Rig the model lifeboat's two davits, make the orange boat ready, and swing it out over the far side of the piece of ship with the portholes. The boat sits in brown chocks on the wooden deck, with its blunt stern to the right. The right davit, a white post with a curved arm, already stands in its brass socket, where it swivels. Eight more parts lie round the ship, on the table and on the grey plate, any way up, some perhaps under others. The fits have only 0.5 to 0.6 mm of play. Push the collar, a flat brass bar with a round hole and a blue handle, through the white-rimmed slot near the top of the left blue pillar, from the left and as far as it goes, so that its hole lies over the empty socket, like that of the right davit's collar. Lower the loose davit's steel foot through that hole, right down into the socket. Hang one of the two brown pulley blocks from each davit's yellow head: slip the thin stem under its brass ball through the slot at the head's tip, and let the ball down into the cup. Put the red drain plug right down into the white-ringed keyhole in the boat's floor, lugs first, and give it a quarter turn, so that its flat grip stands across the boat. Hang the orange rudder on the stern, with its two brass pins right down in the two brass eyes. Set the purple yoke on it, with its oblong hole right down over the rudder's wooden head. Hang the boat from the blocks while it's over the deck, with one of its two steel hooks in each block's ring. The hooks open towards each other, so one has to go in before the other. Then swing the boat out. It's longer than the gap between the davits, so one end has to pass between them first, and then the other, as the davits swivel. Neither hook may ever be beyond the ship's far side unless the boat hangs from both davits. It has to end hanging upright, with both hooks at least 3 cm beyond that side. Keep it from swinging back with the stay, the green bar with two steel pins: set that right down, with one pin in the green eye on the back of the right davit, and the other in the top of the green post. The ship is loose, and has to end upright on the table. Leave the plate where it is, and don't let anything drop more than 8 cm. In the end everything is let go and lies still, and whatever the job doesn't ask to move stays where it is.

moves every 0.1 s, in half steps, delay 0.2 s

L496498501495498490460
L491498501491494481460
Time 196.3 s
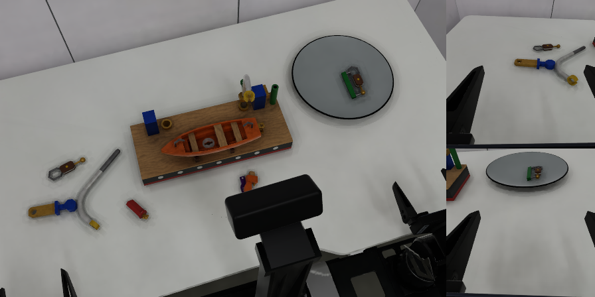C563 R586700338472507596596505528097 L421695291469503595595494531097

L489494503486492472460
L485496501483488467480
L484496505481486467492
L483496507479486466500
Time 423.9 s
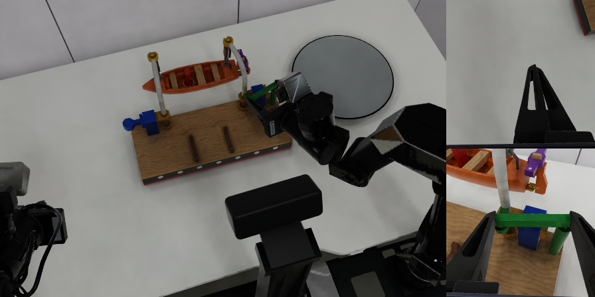C563 R516699383446526580583499556067 L426680318497571570600500505000

R499504497
hold
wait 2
R500504500500500500514
R501504498500500500513
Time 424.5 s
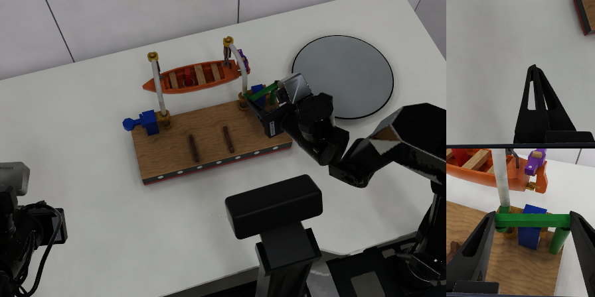C563 R516699383446526580583499556067 L426680318497571570600500505000

R503504499499500497511
hold
R511490485
R522484469
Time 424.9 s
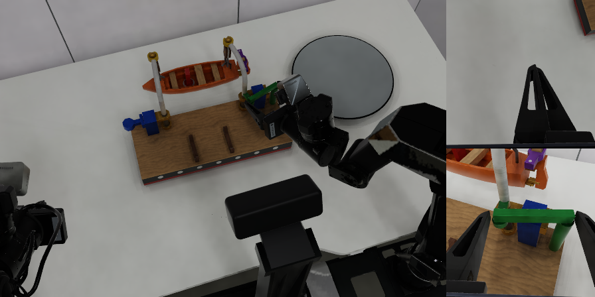C563 R517701383447527580583499556078 L426680318497571570600500505000

R517488472
R515492473
R517494474
R517492472
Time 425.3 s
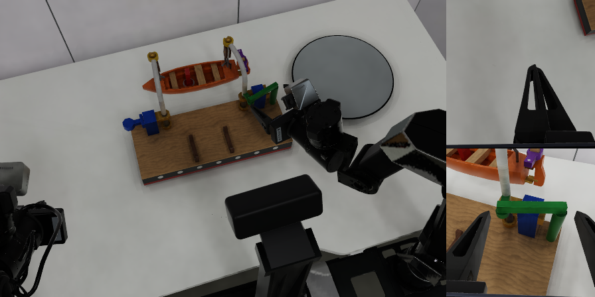C563 R519698379447527580583499556078 L426680318497571570600500505000

R515492478
R509496484
R509496486
R509496486
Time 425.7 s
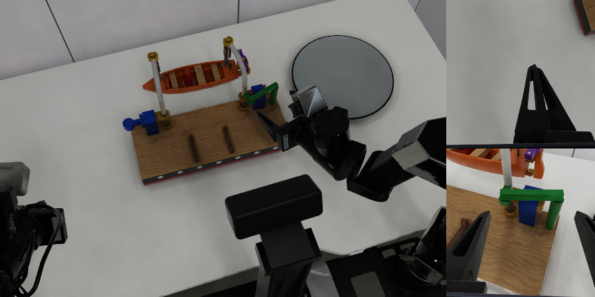C563 R522697375447527580583499556078 L426680318497571570600500505000

R509496486
R509496486
R509496484
R507498490
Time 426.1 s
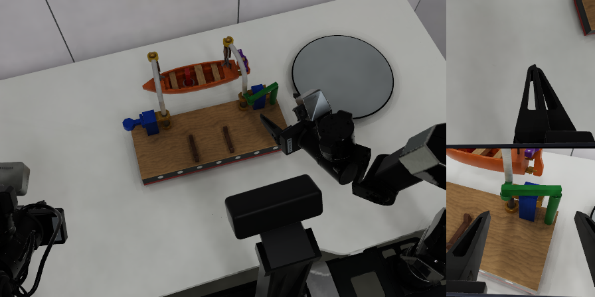C563 R524696373447527580583499556078 L426680318497571570600500505000

R504498495
hold
hold
hold
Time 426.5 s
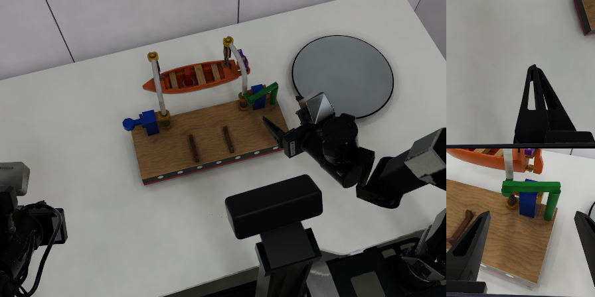C563 R525696372447527580583499556078 L426680318497571570600500505000

L500500500500500500540
L500500500500500500540
L500500500500500500540
L500500500500500500540
L500500500500500500540
L500500500500500500539
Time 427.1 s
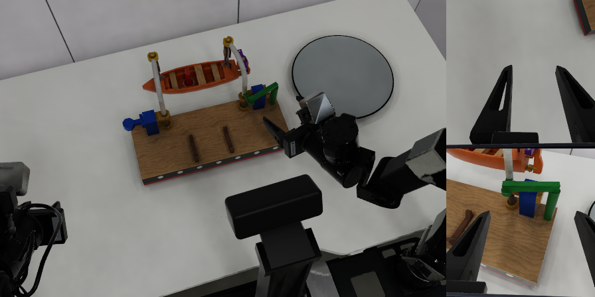C563 R525696371447527580583499556078 L426680318497571570600500505050

L500500500500500500523
L500500500500500500509
hold
hold
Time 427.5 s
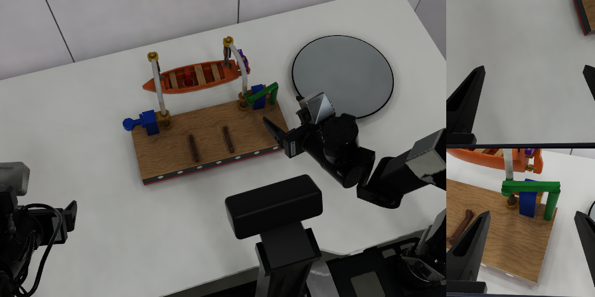C563 R525696371447527580583499556078 L426680318497571570600500505096

hold
hold
hold
hold
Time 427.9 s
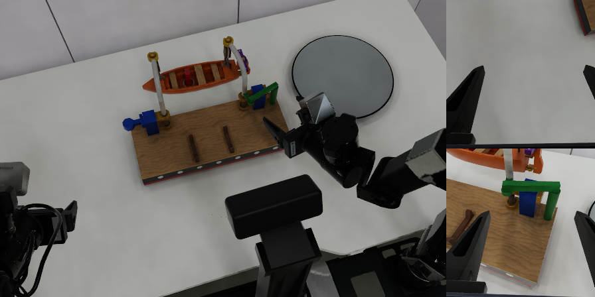C563 R525696371447527580583499556078 L426680318497571570600500505096

hold
hold
hold
hold
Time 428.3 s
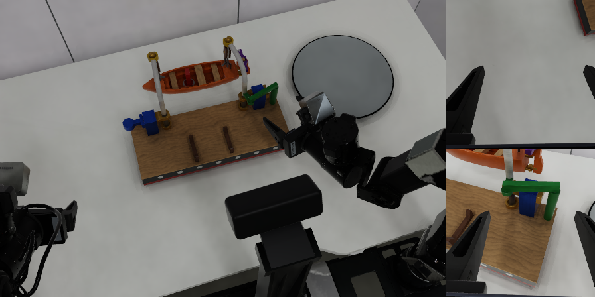C563 R525696371447527580583499556078 L426680318497571570600500505096

hold
hold
hold
hold
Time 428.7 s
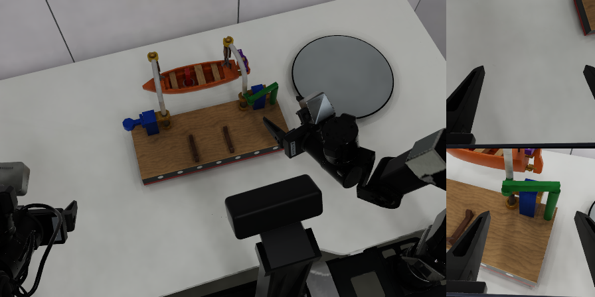C563 R525696371447527580583499556078 L426680318497571570600500505096

done
